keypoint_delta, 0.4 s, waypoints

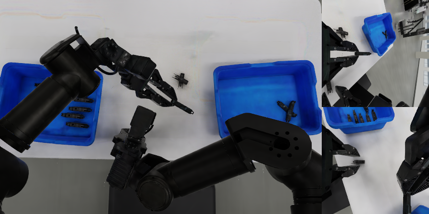R -87 802 27, -3 95 30, 92 14 -36, 29. L 30 736 127, 69 61 -40, -50 0 -86, 13. Camera 851, 0 99 14, 100 0 0

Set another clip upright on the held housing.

R500531502495499501503500498 L500500500507500512493500489
